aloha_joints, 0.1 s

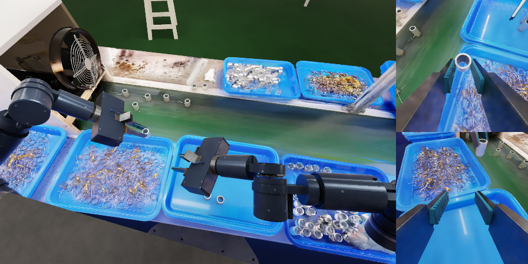R joints 151 -95 -8 92 37 -40 -149, 373 136 103, 14 75 -64, 98 -18 0, 42. L joints -92 -59 110 -133 -51 81 22, 452 295 110, 27 -59 -76, -91 -41 0, 24. Torso joints 546. Base. Head 14 57. Camera 152 21 676, 52 12 -85, 24 -97 1
[-1.612, -1.036, 1.927, -2.321, -0.883, 1.422, 0.388, 0.26, 2.633, -1.652, -0.143, 1.598, 0.647, -0.700, -2.596, 0.46, 0.546, 0.000, 0.000, 0.000, 0.249, 1.000]

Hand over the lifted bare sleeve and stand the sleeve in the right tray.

[-1.716, -1.050, 2.059, -2.284, -0.962, 1.463, 0.488, 0.21, 2.633, -1.652, -0.143, 1.597, 0.648, -0.699, -2.596, 0.46, 0.546, 0.000, 0.000, 0.001, 0.248, 0.998]
